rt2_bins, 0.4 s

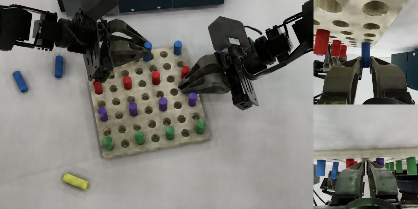R 342 -46 28, -16 82 -55, -98 -17 2, 2. L 409 31 48, 13 -85 -51, 97 21 -10, 12. Camera -1 5 702, 42 0 -91, 0 -100 0

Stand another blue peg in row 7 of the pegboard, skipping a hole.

0 128 128 128 128 128 128 248 131 127 128 128 128 128 255
